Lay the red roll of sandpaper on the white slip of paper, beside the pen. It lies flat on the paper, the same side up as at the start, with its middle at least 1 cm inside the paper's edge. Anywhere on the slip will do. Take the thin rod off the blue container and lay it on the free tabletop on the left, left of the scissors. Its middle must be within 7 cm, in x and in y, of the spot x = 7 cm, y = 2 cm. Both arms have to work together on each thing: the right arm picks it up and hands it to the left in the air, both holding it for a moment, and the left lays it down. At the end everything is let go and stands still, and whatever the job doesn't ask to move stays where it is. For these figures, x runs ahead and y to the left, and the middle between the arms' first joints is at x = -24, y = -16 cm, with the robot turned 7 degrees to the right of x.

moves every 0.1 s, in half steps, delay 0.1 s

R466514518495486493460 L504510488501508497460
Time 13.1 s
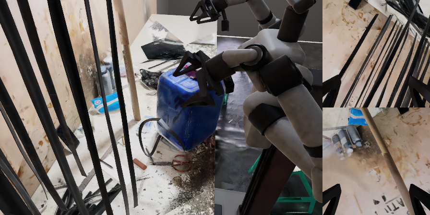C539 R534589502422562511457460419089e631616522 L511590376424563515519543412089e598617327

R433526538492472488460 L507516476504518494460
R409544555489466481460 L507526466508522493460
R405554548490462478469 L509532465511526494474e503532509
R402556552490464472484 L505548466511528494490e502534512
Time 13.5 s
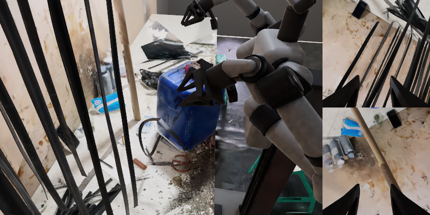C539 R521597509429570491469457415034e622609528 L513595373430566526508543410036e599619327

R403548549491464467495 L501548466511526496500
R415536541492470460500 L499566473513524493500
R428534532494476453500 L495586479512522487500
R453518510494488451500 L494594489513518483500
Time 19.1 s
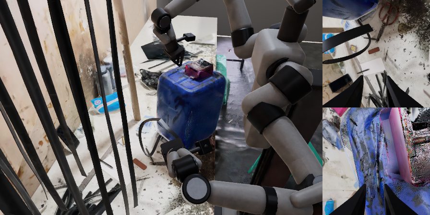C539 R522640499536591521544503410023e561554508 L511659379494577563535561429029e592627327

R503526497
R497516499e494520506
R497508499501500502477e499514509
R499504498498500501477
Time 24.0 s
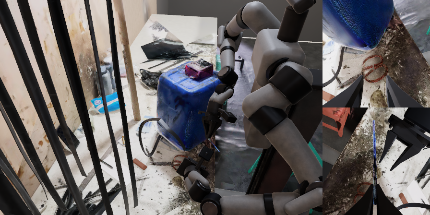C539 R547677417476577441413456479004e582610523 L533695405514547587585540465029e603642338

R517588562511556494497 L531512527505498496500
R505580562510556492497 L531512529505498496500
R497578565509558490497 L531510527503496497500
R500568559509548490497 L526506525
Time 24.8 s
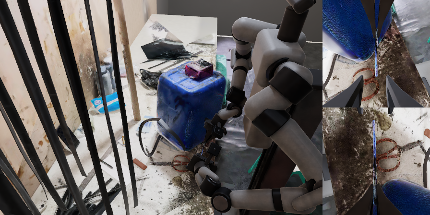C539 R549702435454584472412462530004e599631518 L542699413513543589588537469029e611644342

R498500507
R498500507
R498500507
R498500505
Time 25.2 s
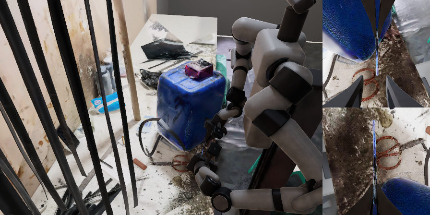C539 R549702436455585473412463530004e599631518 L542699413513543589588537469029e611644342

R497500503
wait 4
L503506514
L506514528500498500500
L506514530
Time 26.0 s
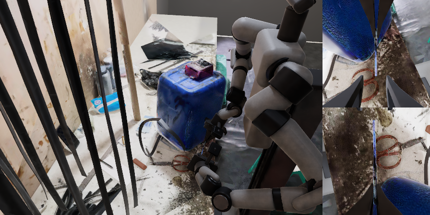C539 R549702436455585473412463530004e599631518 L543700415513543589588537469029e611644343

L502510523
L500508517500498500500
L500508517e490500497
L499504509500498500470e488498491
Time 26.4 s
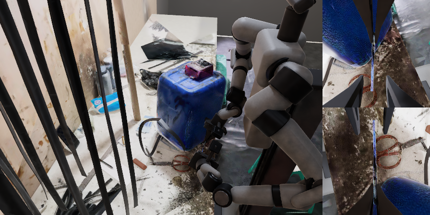C539 R549702436455585473412463530004e599631518 L544702420511542590588537471029e612646346

L500504500500502500470
L499504496498502501484
L499502496
L499502496
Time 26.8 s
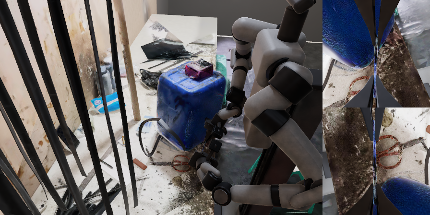C539 R549702436455585473412463530004e599631518 L545702421511542590588538472002e611646345

L499502496
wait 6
R500500500500500500538
R502500499500500500538
R500502500500500500530
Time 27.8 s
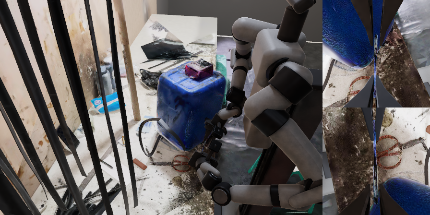C539 R549702436455585473412463530022e599631518 L544702421511542590588538471002e611646345

R500500500500500500509
L503502501
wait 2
R483508470485502505500 L477508470487504505498
R467516442470506511500 L453516438473508507498
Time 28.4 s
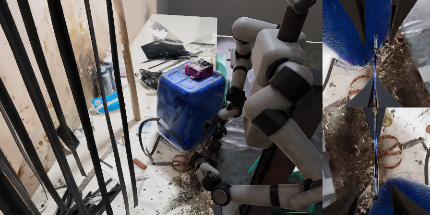C539 R548702435454585473412462531041e599632517 L544702420511543590588538471002e609645344

R461524418460510512500 L423518408458512515499
R468526408456510509500 L414514401453516518498
R459524402453512510500e549574430 L415518396453516517498
R450522401450512513500e555578415 L417522396454512514499
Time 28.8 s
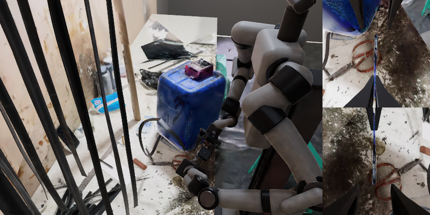C539 R539707422444571456419464546041e603641510 L530706403513567573581535454002e600642338

R436520402449512518500 L438530403465502502498
R419518408448512522500 L456536410476494492498
R390508422452514525500e497562376 L477538423488486483498
R377502429454512525500e478554364 L491536439495484479498
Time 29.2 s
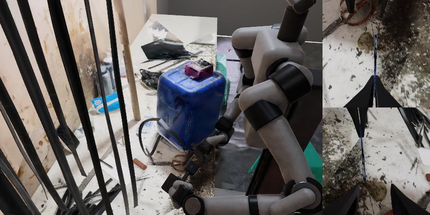C539 R524712405431544442428471563041e608654492 L518713384513581557582524448002e590639335

R388502429460508520500 L496526459503482478499
R440498451478502510500e454516429 L497510480502490489499e488500502
R431492461481502513500 L495506487505490490498
R447494481489502512500e447500464 L498504494506494492498e492502503
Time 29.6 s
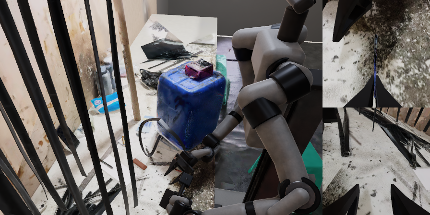C539 R506714396424523439435479573041e600661472 L518718375517580558589513456002e587639335

R429500480491504510500 L498510494509488488499
R414494479488506513500 L498510501516484486498
R433498485492504507500e423484451 L498508501511490490498e490508508
R446474462487504505500 L496508508517486488499
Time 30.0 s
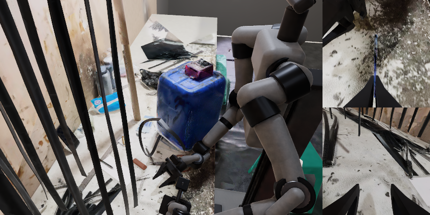C539 R494718394421516441439479576041e586659461 L518720373518574564594507466002e585640336

R447474445482504504500 L493506515526480484498
R450482448487510500500 L493516517538470480499
R448462455492514501500 L492514526545468482498
R464462470495510504500 L493506524529482492499e474516524
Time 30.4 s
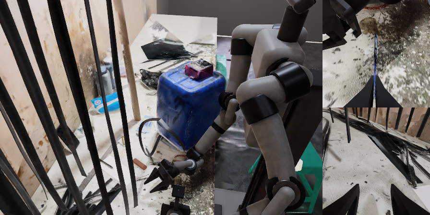C539 R485717387418513444443484580041e573654450 L517723374514558580599501483002e581643340

R490484489496504501500 L493498515511496500499e485500505
L487490505
R504502501 L488492496
L495496498
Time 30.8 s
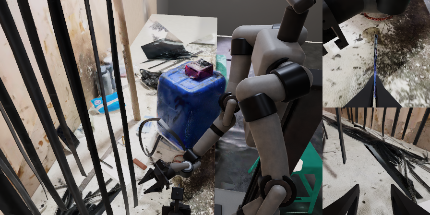C539 R481713384416511447446485582041e571652446 L517723378512550585599499487002e579645343

L497498499
L496498499
hold
hold
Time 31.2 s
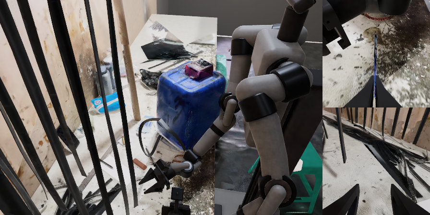C539 R481713385416511447446485583041e571652446 L517723377512551586599499487002e578645343

hold
R498502505500502500500e501500496
R493504522497508499500e499498496
R485508541493516498500e494498496
R478508559490524497500e488494496
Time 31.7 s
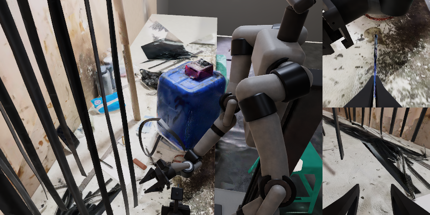C539 R481714388414511450449486585041e571652446 L516723377511551586599500487002e578645343

R483514565487528494500e484492497
R488508562483532493500e482490498
R492510573482538491500e484490497
R500510566480538492500e484490497
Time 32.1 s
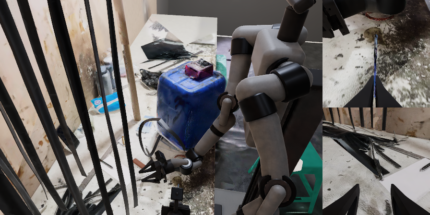C539 R479719404405513471470497595041e570652446 L516723377511551586599500487002e578645343

R504510571480540492500e490490489
R514510557480540492500e492490488
R518500534476538493500e493490487
R518496528477536495500e493488487
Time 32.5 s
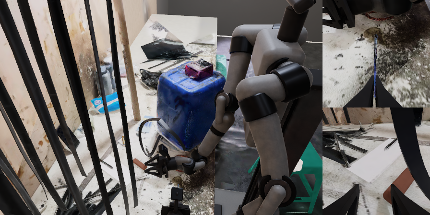C539 R482724419402518497499511599041e568650445 L516723377511551586599500487002e578645343

R523500524481532494500e495490491
R519498517483526495500e495492493
R512494504487520498500e495492493
R505492496491510499500e498496494
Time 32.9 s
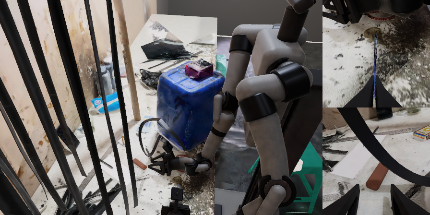C539 R487725424404523516522523595040e567648444 L516723377511551586599500487002e578645343

R503496497496506499500e499496496
R494492489
R494498496
R502504499
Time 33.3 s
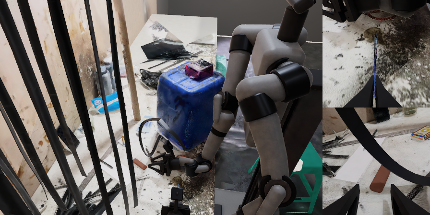C539 R487723423404522519525526593040e566648443 L516723377511551586599500487002e578645343

R501504497
R497498497
R497498497
hold
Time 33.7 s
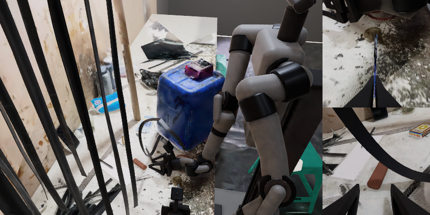C539 R488724424405524520526526593040e566647443 L516723377511551586599500487002e578645343

hold
R481512500504494488500 L498514507500496500499
R462524501508488476500 L495528517500490500499
R449516505509488478500 L495530521500490500499
R459514510509492482500 L497526520500492500499
R472514506505494485500 L496520514
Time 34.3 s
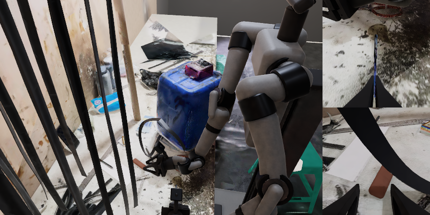C539 R481728423408536515522518596040e562645445 L515727379506551586600500493002e578647346

R478512504504494486500 L498516513500496500499
R487506500502496493500 L499508509
R496504501 L500504506
R499504503 L503504503
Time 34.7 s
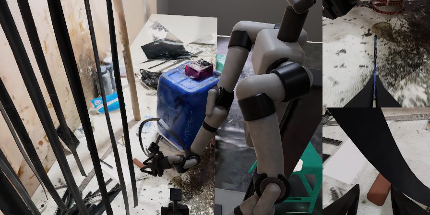C539 R478729423410542514522515596041e560643444 L514729380503551586600501496002e577648347

R498504501 L503504503
R496502501 L503504503
R498504501 L503504503
R498504501 L501502504
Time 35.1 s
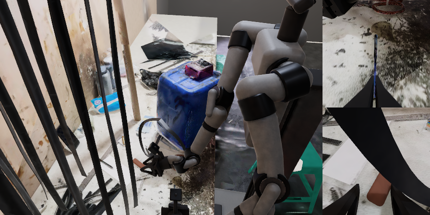C539 R478729423410542514522515596041e560643444 L514730380504551586600500496002e577649348

R498504501
R498504501
R498504501499498498460 L500500500500500500525
R498504501499498498460 L500500500500500500525
R501500496497494499472 L500500500500500500519
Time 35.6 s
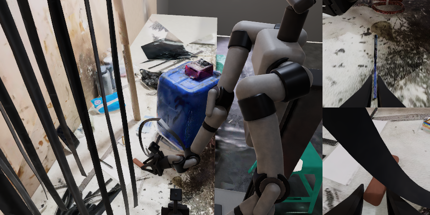C539 R478730425411543516523514596029e560643444 L514730380504551586600500496015e577649348

R499498496498494501472
R497498499500496500472e502500493
R497498497e504500486
R497498497
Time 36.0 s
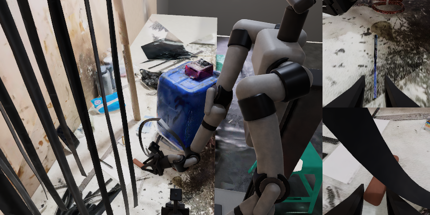C539 R479730425411543513521514597029e559643446 L514730380504551586600500496025e577649348

R497496497
hold
Re505508496
R496498499e505506496
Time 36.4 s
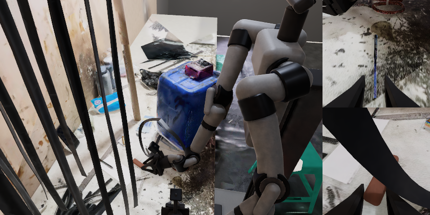C539 R479730425411544513521514597029e559642445 L514730380504551586600500496025e577649348

Re505508496
hold
hold
hold
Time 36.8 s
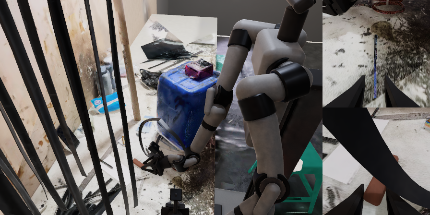C539 R479730425411543513522514597029e560643446 L514730380504551586600500496025e577648347

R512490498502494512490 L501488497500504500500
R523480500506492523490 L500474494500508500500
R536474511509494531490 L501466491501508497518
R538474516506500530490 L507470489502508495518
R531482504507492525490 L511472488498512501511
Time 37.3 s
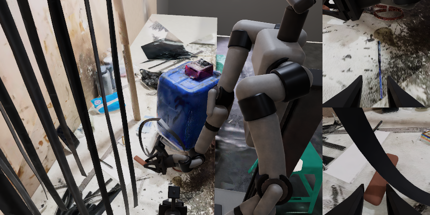C539 R482725426405529511516513598028e562646448 L512725380506550586600501493037e578647345

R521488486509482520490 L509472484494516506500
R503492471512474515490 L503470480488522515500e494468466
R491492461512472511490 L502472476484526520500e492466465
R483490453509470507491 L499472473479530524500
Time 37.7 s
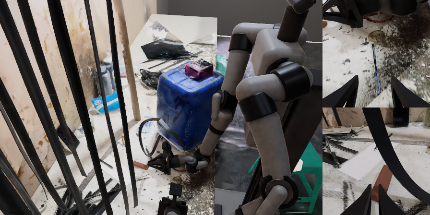C539 R485723422401516499500507600005e566649447 L514719378513555583598507481042e578643340

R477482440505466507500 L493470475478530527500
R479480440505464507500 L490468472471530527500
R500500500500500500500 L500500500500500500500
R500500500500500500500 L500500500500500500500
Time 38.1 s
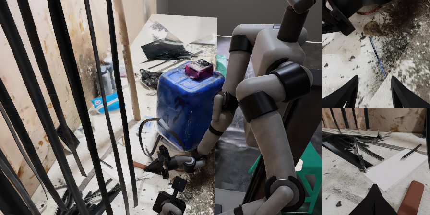C539 R482720412403511479480503598000e567649445 L511713374515568572591519462042e578637335

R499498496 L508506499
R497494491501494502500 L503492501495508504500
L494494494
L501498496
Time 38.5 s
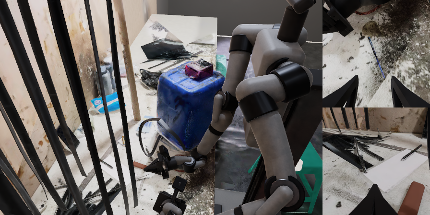C539 R481720412403511479479503598000e566649445 L512714374517569571590518461042e577637335

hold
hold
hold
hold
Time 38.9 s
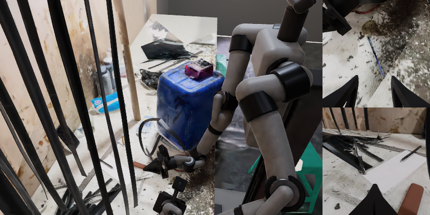C539 R481719412403511479479503598000e566649445 L512714374517569570590518461042e577637335

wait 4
R506510511490514491540
R512520521483530483540
R512516528481536483531
R510514541482538485511
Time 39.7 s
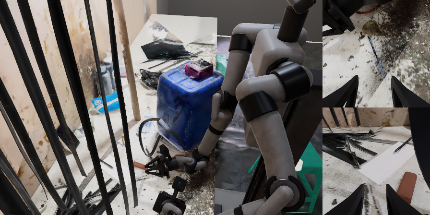C539 R483723416402517490492510599033e566648446 L512714374517569570590518461042e577637335

R506504540481536490500
R506502547485536493500
R502498529491522499500
R498496507496508501500
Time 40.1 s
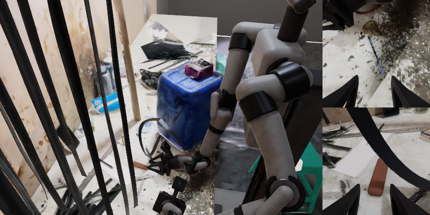C539 R486725424404525511516520597039e565647447 L512714374517569570590518461042e577637335

R498494494
hold
hold
R497496499
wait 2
R489508498508494493500
R478518497516488484500
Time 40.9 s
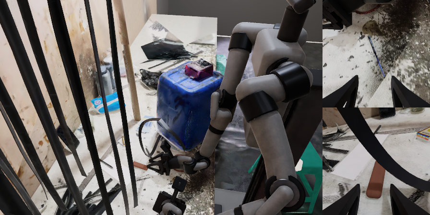C539 R485725424404525513518521596039e564647446 L512714374517569570590518461042e577637335

R471520497521486480500
R469518502522486484500
R477516500518488485500
R483516500514490486500
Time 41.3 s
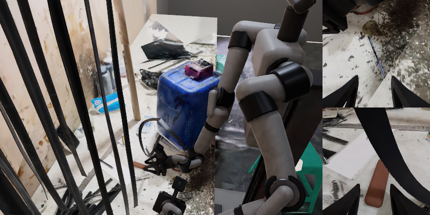C539 R480728424406534508511506599039e562645446 L512714374517569570590518461042e577637335

R492508494507492491500
R499506496502496495500
hold
R497502499
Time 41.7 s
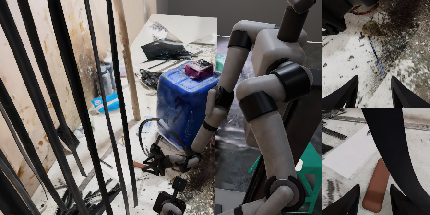C539 R479730424408538508509502600039e561644446 L512714374517569570590518461042e577637335

hold
R497502497
R495502498
R497502497
R499504496
R501506497
R499504498
R500504500501498497495
R497502503504498499495
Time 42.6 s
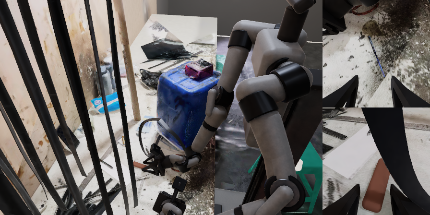C539 R479730424408538508509502600039e561644447 L512714374517569570590518461042e577637335

R497500503502496499491
R501504504501496497494
R498500501502496499467
R497500499502496499471
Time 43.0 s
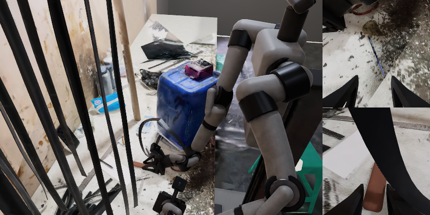C539 R479730426408538508509502600028e560644448 L512714374517569570590518461042e577637335

R498502494502496499475
R498500494502496499475
R500502494499496498475
R501502496
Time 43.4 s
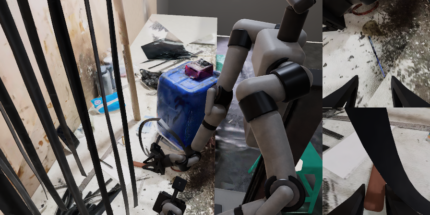C539 R479730426408538508509502600026e560644448 L512714374517569570590518461042e577637335

R496500495
R498500494
R498502494
R499502496
R501504496
R500502494
R500502494
R507490489498494511490 L498494494494506508500
R512478487495492523490 L496488489489512517500
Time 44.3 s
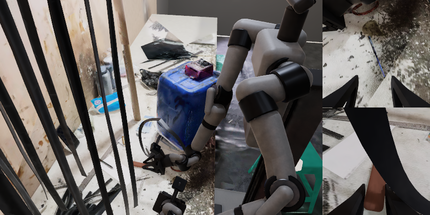C539 R479729426408538507509502600026e560645448 L512713374516569570590519460042e578636334

R523472488490492531490 L498486484486516520500
R530478496489496529490 L504490486485518518500
R518476485492490526490 L504490488485516518500
R509480471497482520490 L498486488485516518500
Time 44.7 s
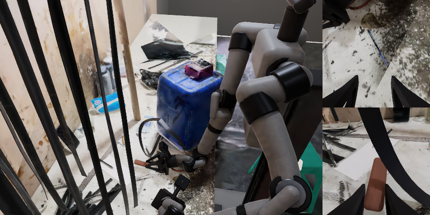C539 R483725423402519501503509600026e565648446 L510710371513578562582526450042e579634332

R492482446500470513490 L494488489486512514500
R483488438505466507490 L493488492487508511500
R484490436510462503490 L490486495486504509500
R490492436510460503490e493502517 L489484493484504508500
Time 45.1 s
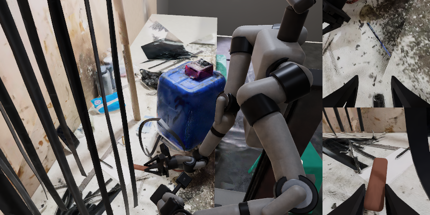C539 R481720413402509481481507598025e568650443 L508707369508584553576529442042e581632330

R493478420514454510490 L487478494482504509500
R499474418515454514490 L487474492479502507500
R511474409518456515490 L489472493479502505500
R517472403519458517490 L491472493480502505500
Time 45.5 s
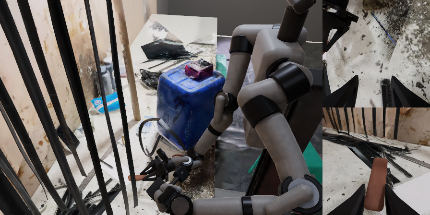C539 R480714397412504453453496588025e567649445 L503700369503590543573528437042e583630328

R517488439512476509490e504504501 L498486494488500502500
R508502480504494501490e503504508 L505500496
R500510511 L509508497
R501516510 L508506497
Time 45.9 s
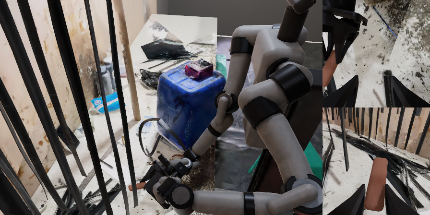C539 R482710386420501440441487580025e568650444 L502697368500593537572525436042e584629328

R501510504 L504506499
R501508502e497498503 L506506498
Re494498506 L503504497
hold
